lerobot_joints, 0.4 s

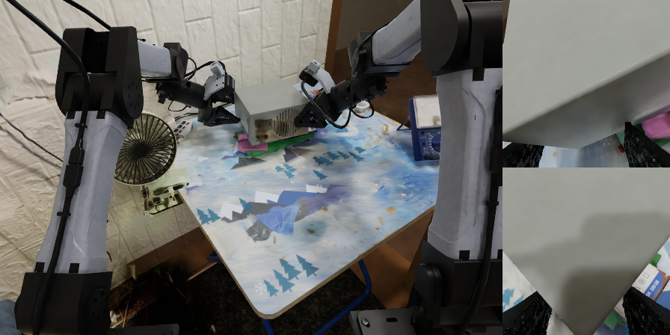R joints -3 121 83 -26 -44 -48, 478 -133 76, 35 68 -65, 85 -53 -9, 57. L joints -6 147 121 -38 56 84, 544 32 71, 16 -85 -51, -93 5 -36, 63. Camera -153 12 461, 76 -1 -64, -5 -100 -4
{"right_j1.pos": -2.5, "right_j2.pos": 120.7, "right_j3.pos": 82.9, "right_j4.pos": -25.6, "right_j5.pos": -44.2, "right_j6.pos": -47.9, "right_grip.pos": 61, "left_j1.pos": -5.8, "left_j2.pos": 146.7, "left_j3.pos": 121.1, "left_j4.pos": -37.8, "left_j5.pos": 55.8, "left_j6.pos": 84.0, "left_grip.pos": 67}

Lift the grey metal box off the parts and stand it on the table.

{"right_j1.pos": -1.2, "right_j2.pos": 117.8, "right_j3.pos": 86.3, "right_j4.pos": -29.9, "right_j5.pos": -45.9, "right_j6.pos": -47.4, "right_grip.pos": 54, "left_j1.pos": -9.4, "left_j2.pos": 144.3, "left_j3.pos": 125.9, "left_j4.pos": -43.0, "left_j5.pos": 62.6, "left_j6.pos": 83.7, "left_grip.pos": 65}
